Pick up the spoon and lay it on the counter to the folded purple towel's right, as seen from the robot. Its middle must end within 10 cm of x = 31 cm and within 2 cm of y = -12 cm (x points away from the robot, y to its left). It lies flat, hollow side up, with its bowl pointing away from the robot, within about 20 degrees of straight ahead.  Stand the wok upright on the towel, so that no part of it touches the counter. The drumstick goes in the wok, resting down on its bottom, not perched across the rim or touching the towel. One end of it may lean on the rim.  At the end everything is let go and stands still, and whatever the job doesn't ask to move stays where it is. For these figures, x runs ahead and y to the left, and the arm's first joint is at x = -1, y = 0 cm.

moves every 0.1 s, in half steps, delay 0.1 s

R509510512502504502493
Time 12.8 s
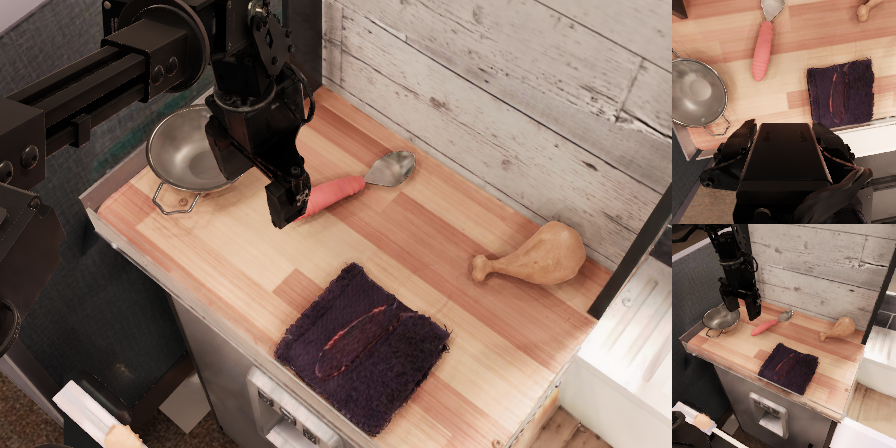C559 R489629334505600492434509575051

R516522527502508502493
R527532541504514501500
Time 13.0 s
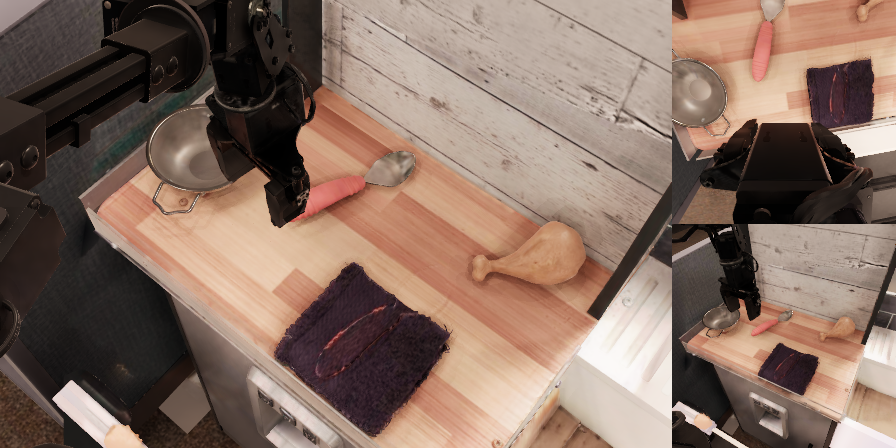C559 R489629334505600493434509575047

R534544554507520505500
R522534536505514503500
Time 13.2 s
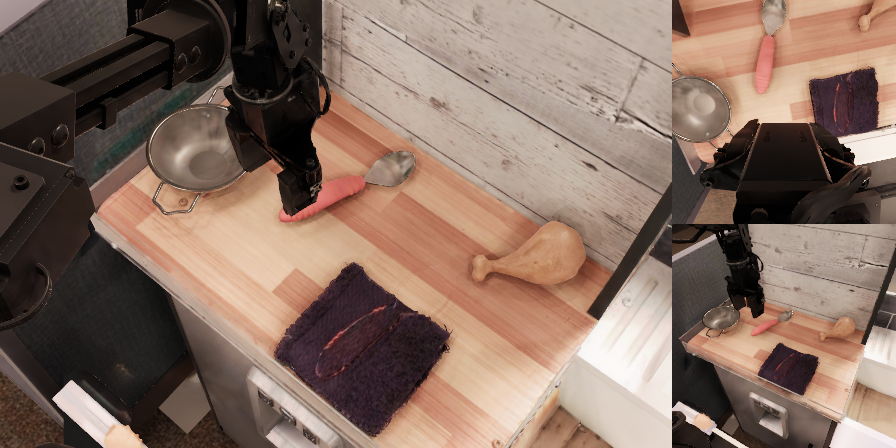C559 R492632338504600494438507578045

R523534530502512502500
R525536538505514503500
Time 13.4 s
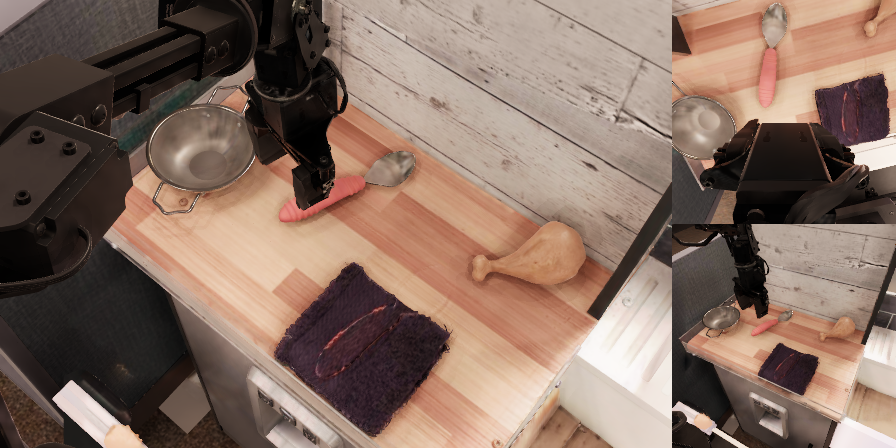C559 R494635341503600495442506581045

R522536536505512503500
R516534527505510503500
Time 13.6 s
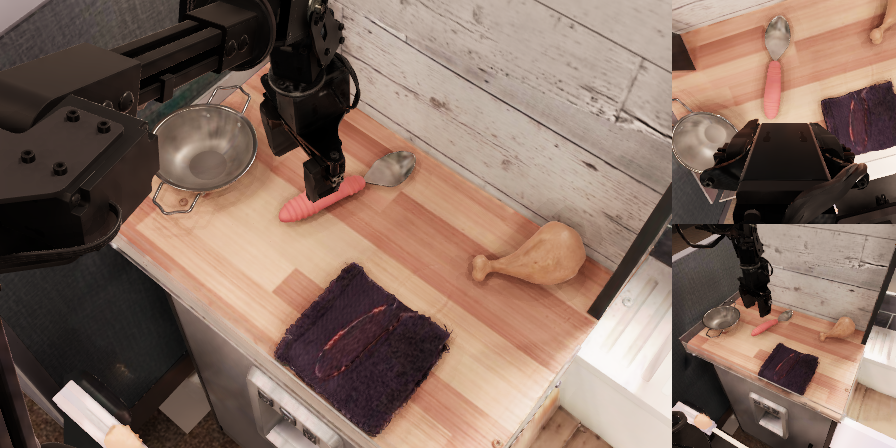C559 R496637345502600496446504584045

R513530522504510501500
R512526518502508502500
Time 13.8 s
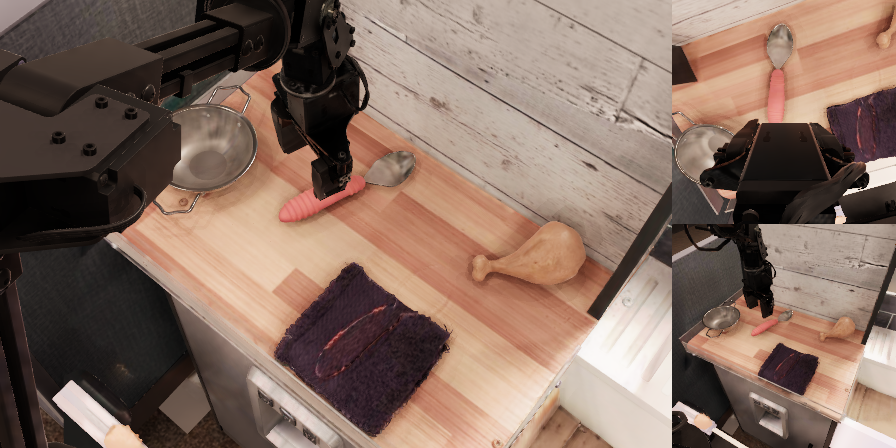C559 R497640347501600498448503586045

R510524518502506502500
R509518514
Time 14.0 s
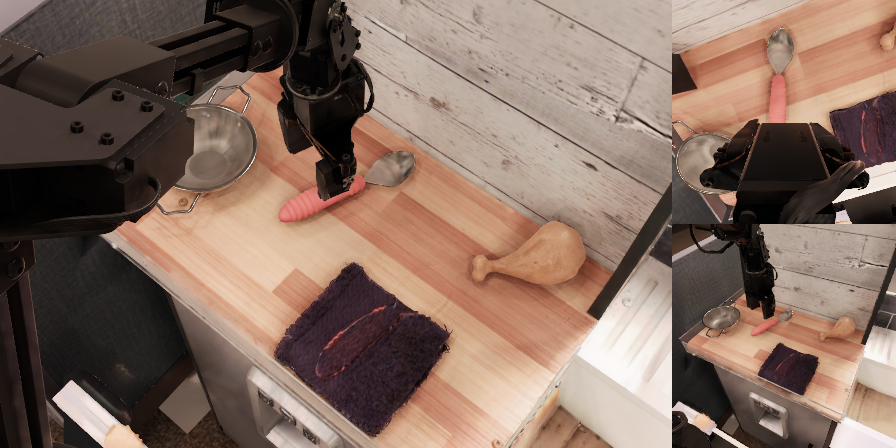C559 R498641348501600498450502587045

R504518511
R504520509
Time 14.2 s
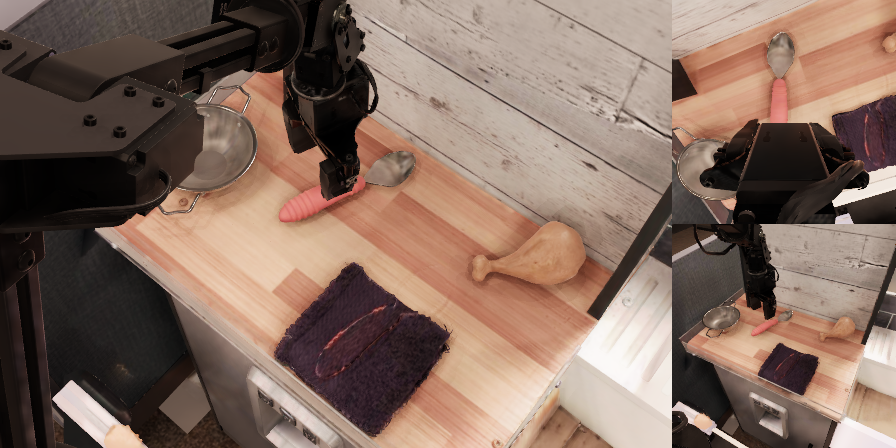C559 R499642348501600498451502587045

R502522510
R502524508
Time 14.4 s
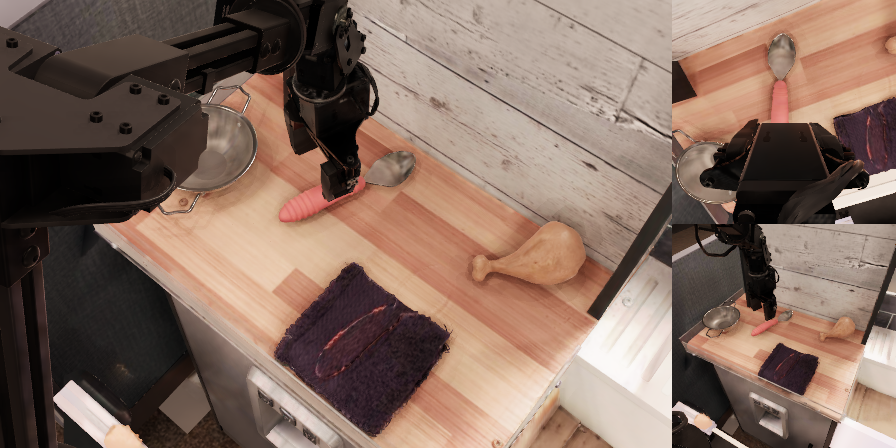C559 R499643349501600498451502587045

R504518507
R501514506
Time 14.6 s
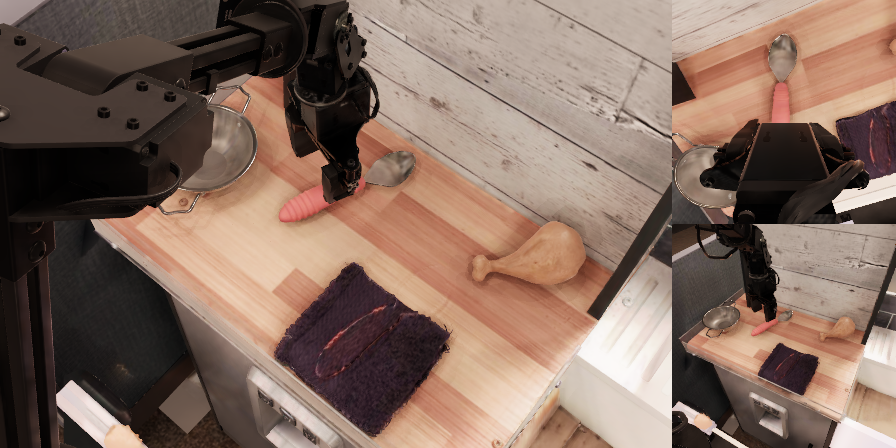C559 R499645349501600498451502587045

R501510506
R501508506
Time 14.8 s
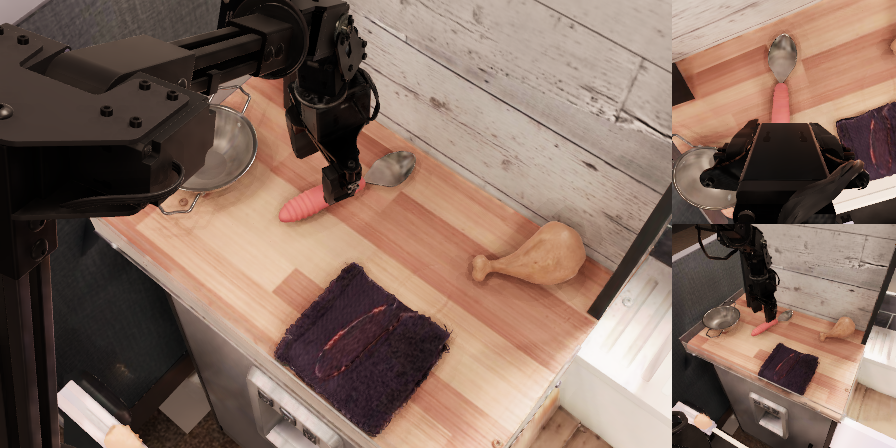C559 R499645349501600498451502587045

R501508506
R501508506
R501508506
R501508506
R501506506
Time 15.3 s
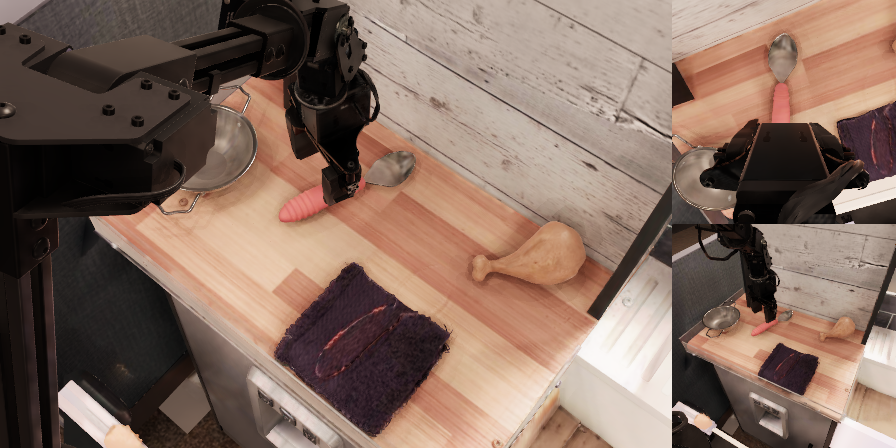C559 R499646349501600498451502587045

R503504503
hold
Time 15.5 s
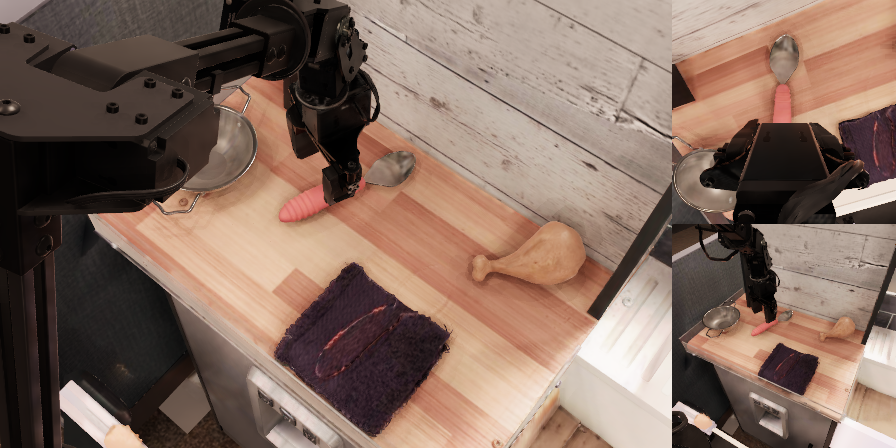C559 R499646350501600499451502587045

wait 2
R498514502
R498524502
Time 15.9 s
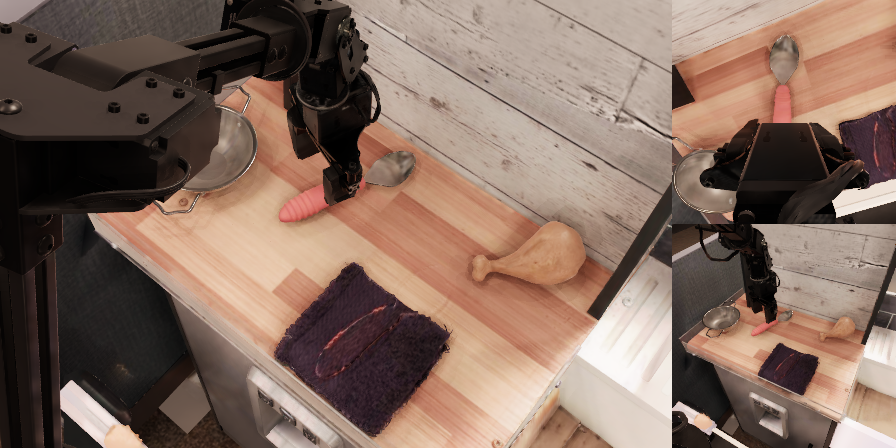C559 R500646350501600499452501587045

R498530500
R496534499
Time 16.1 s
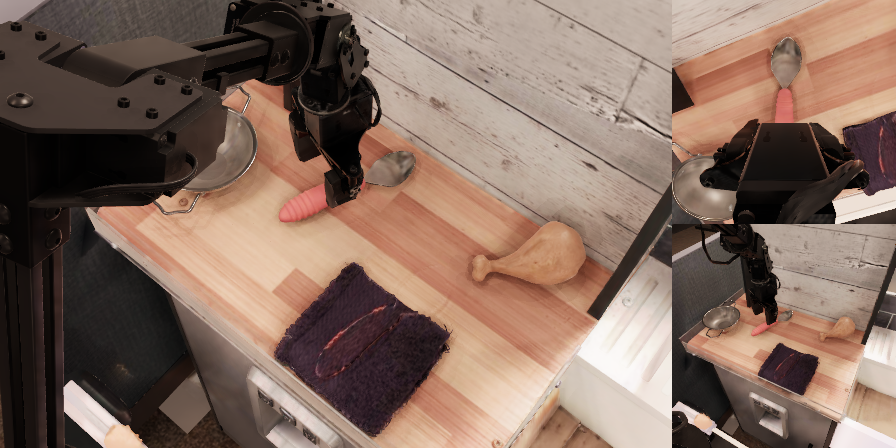C559 R500649351501600500452501587045

R496532499
R497532497
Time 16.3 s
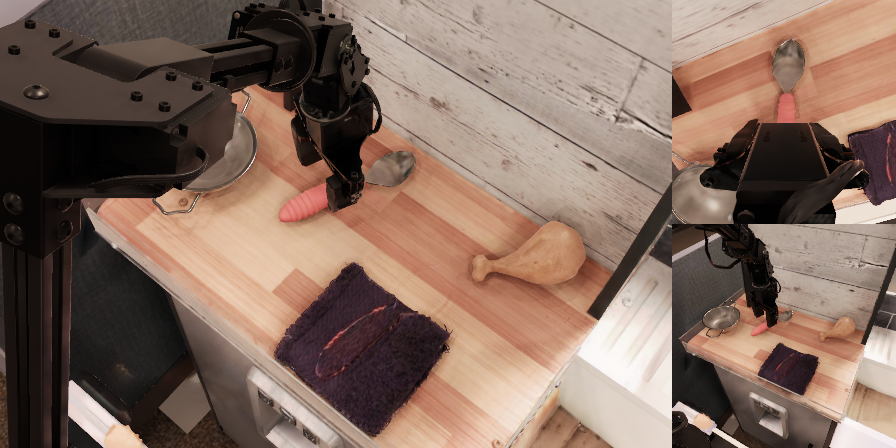C559 R500651351501600501452500588045

R497526497
R495522497
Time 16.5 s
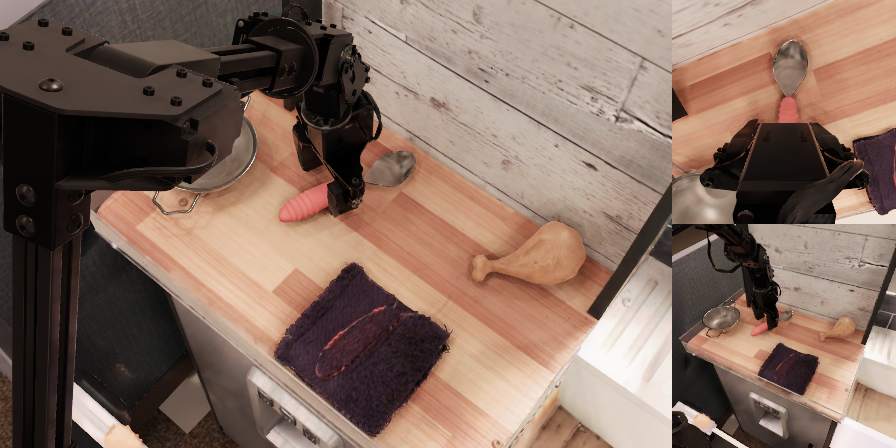C559 R500654352501600501452500588045

R495516495
R495514495
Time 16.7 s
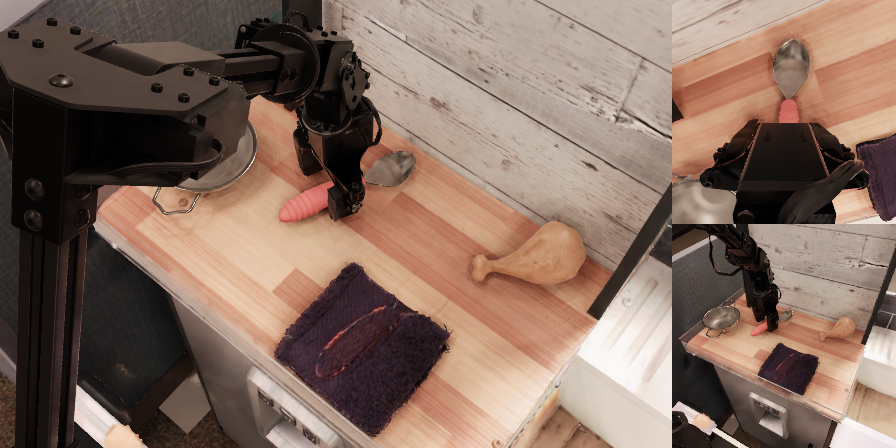C559 R500656352501600501452500588045

R495508495498498500460
R495506495498498500460
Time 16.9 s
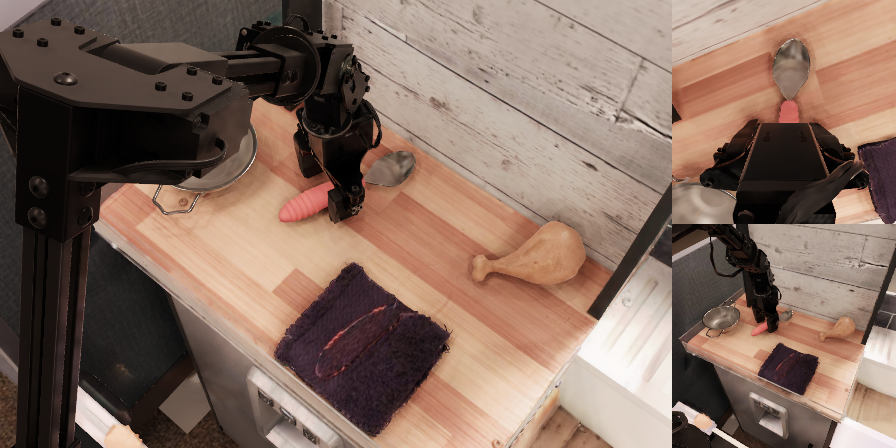C559 R500656352501600501452500588037

R495504495498498500471
R495504495498498500480
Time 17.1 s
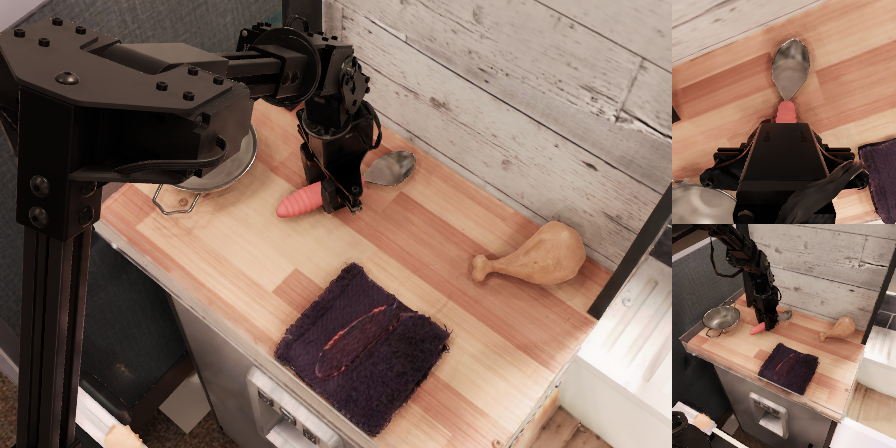C559 R500657352501600501452500588021

R495504495498498500480
R495504495498498500480
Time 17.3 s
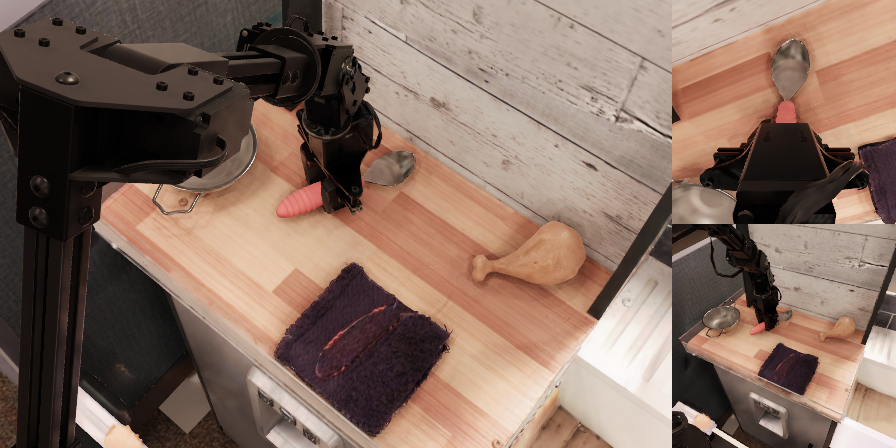C559 R500657352501600501452500588021

R497484495
R497464495
R512450471498492500490
R528440449500484500490
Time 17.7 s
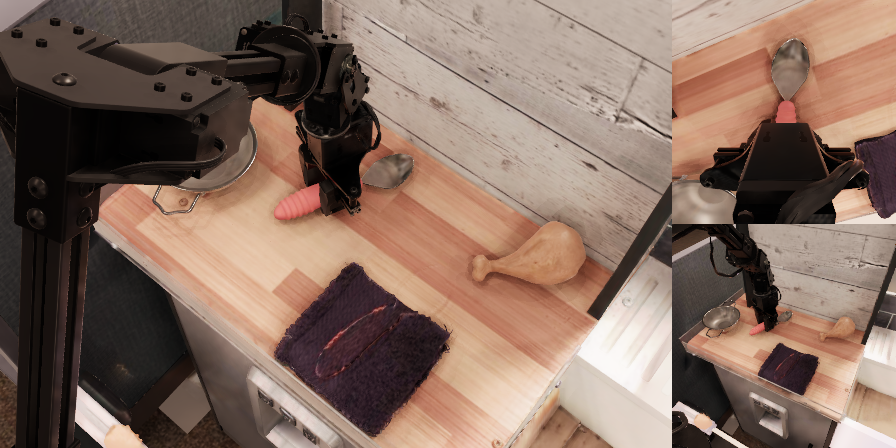C559 R500655350500600499451501587021

R539458434502486500490
R544478431502490500490
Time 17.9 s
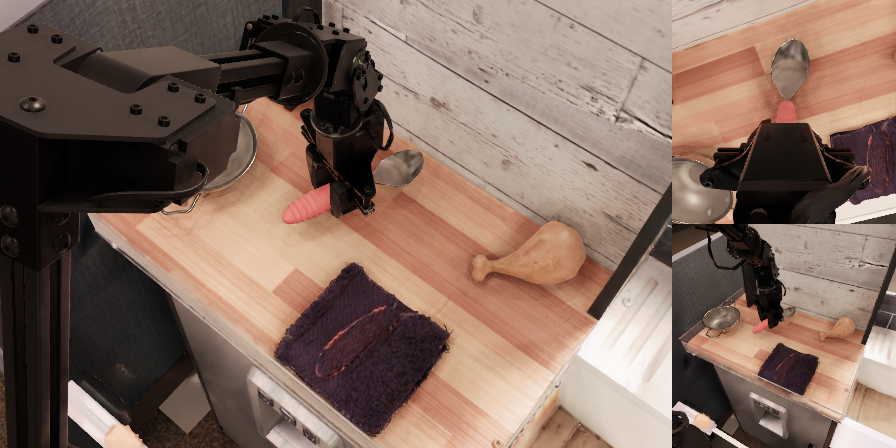C559 R503650345500600499446501584021

R542490431498490500490
R529492455
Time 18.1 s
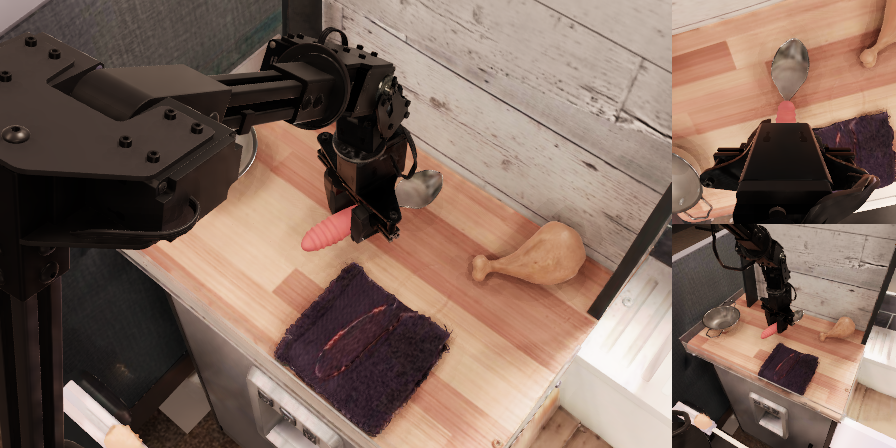C559 R507648338499600498442501582021

R529494453502496500490
R533496444502488500490
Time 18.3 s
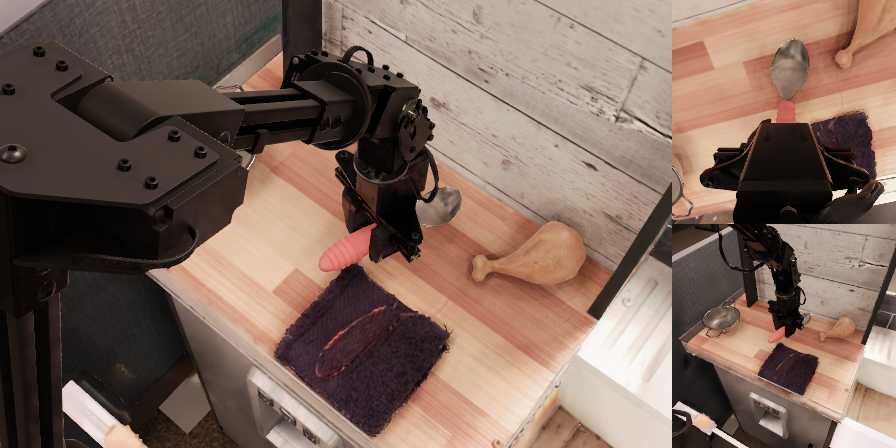C559 R510648334499600498441501581021

R541494434500490500490
R529494453
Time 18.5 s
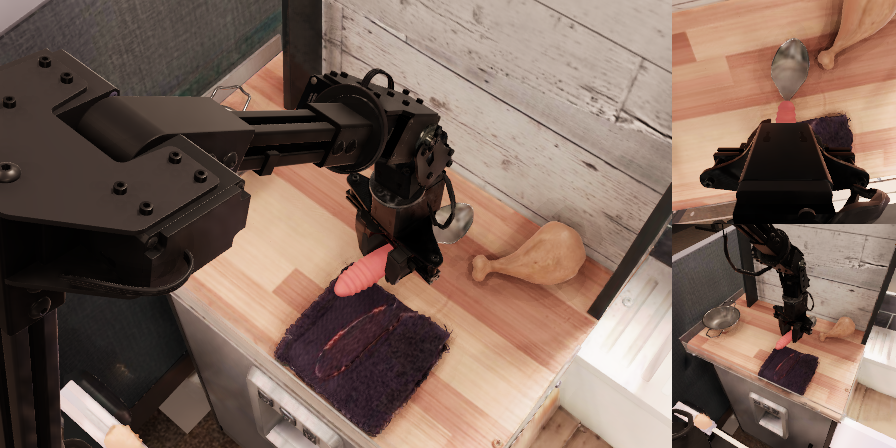C559 R513648328499600498436501577021

R529496453500494498490
R533496444500486498490
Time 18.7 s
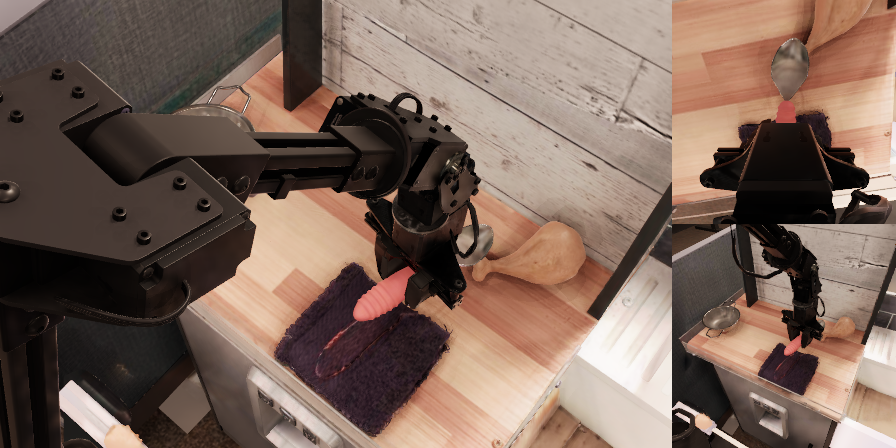C559 R516648324499600498435500576021

R539496434500490498490
R540500432500492500490
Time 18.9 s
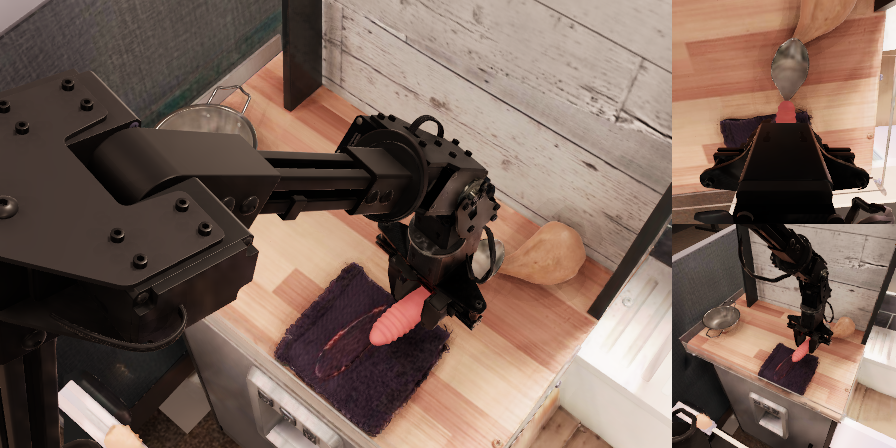C559 R519648319499600499431500573021

R537504437500492500490
R530504449500494498490
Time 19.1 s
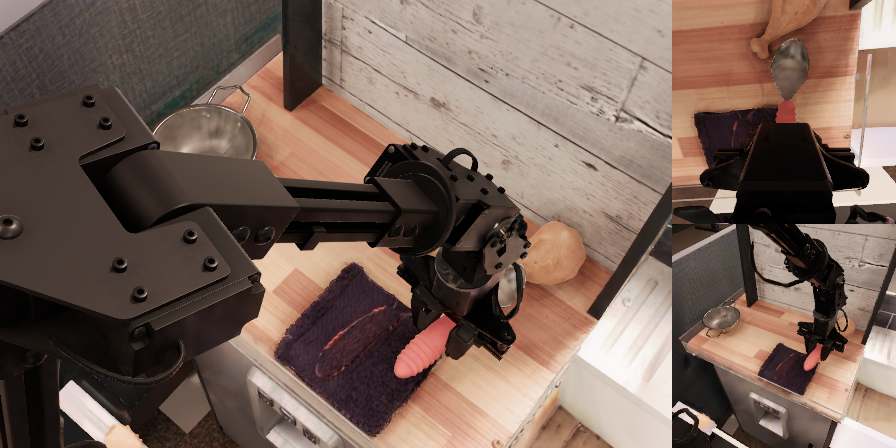C559 R523648313499600499428500570021

R520512461500494498490
R512518471500494500490
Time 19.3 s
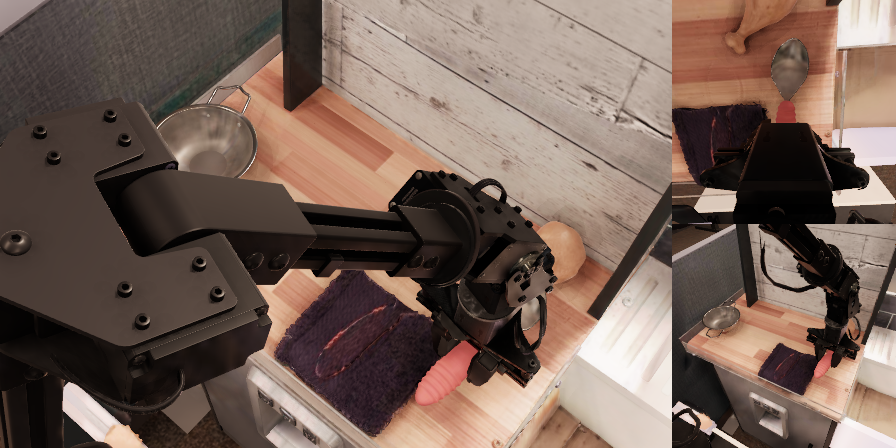C559 R527648309500600500427500569021

R509520474498494502490
R506516478498494500490
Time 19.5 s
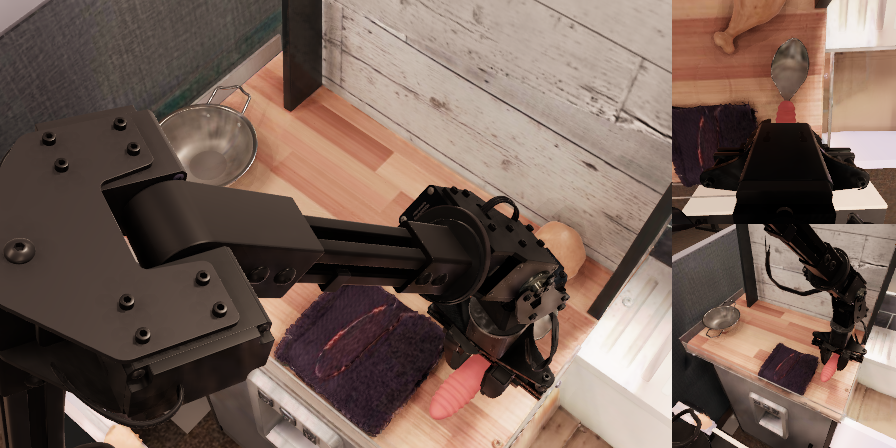C559 R529649307502600501426501567021

R501514484
R498512490
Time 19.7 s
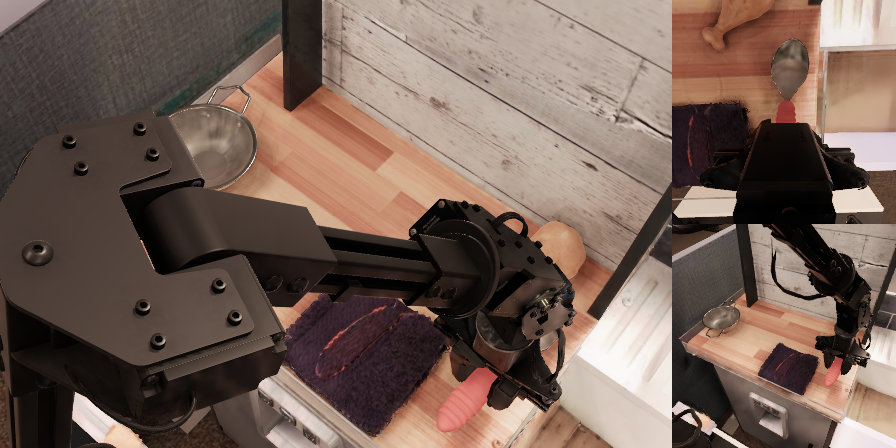C559 R530650305502600501425501567021

R495516495
R495518495
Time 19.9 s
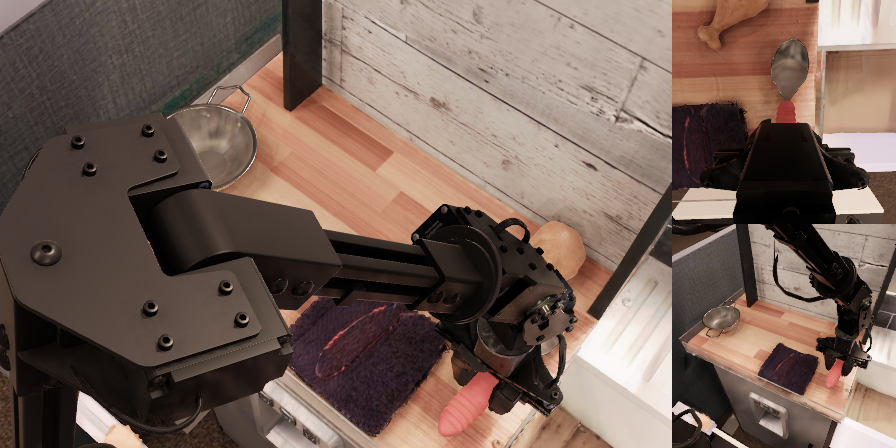C559 R530651305502600501426501567021

R495518495497496503490
R495518495497496503490
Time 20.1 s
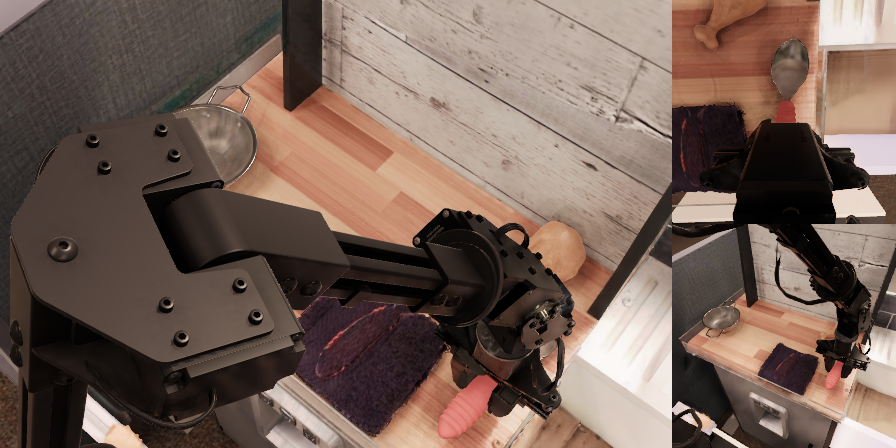C559 R530652305502600501426501567021

R495512495
R495506497
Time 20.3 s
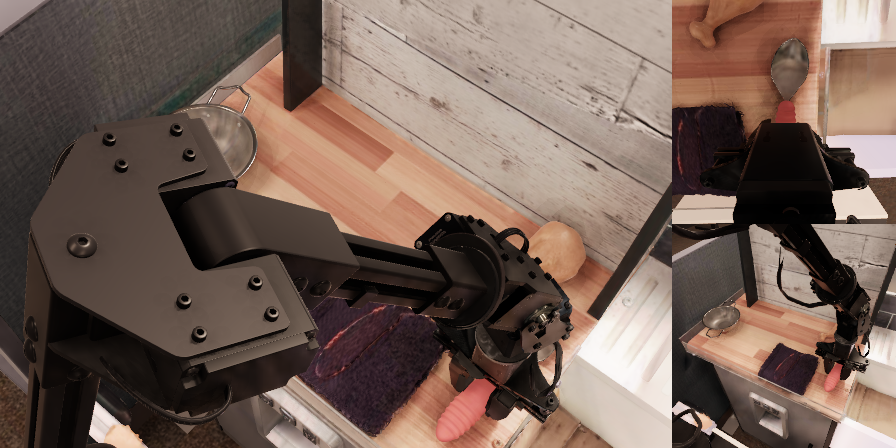C559 R530654305501600501426500567021

R495504497
R495502497
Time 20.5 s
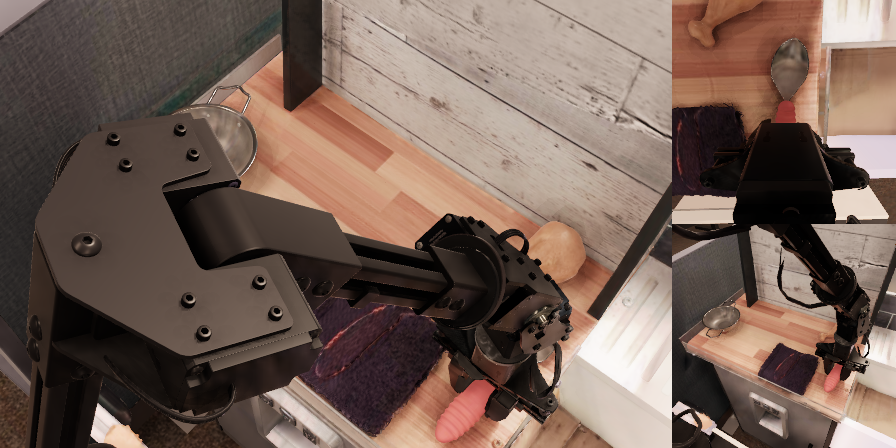C559 R529654305501600500425500567021

R495502497
R495502497
R495502497
R495502497
R495502497
R497502497
R495502497
R495502497
R498502498
hold
R498502498
R498508500503502497490
R498516502507506494490
R493516497
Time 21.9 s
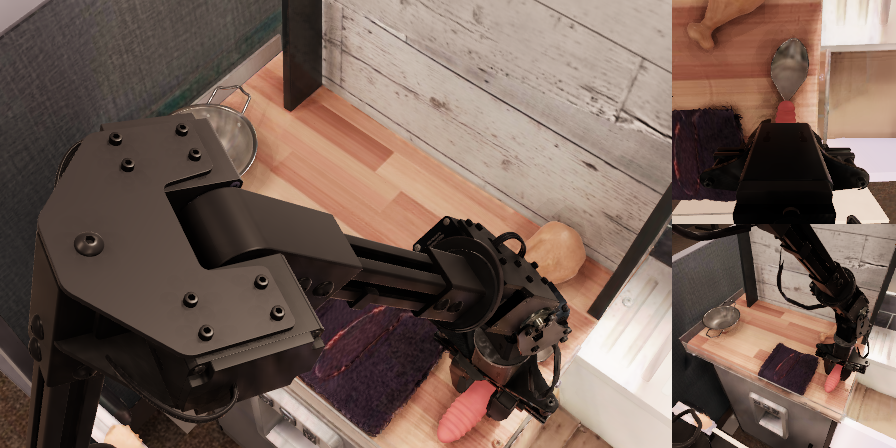C559 R530655305503600502425501567021

R495512497
R496506499500502502514
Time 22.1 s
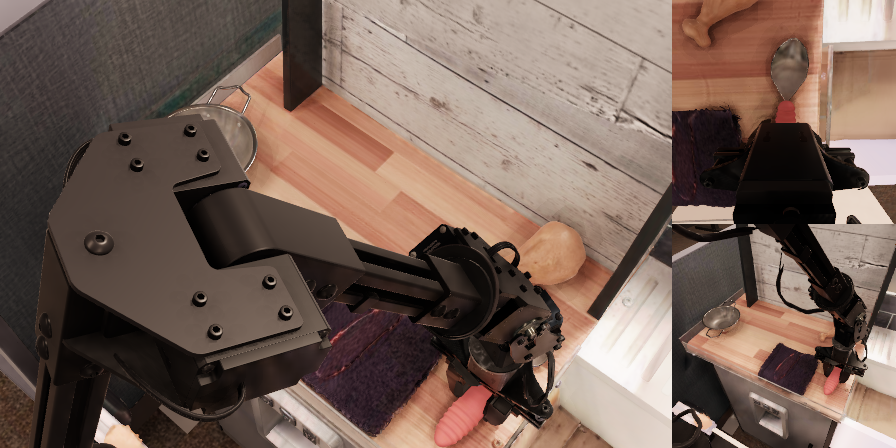C559 R530656305504600503426501567021

R498504498500502502510
R498504498500502502508
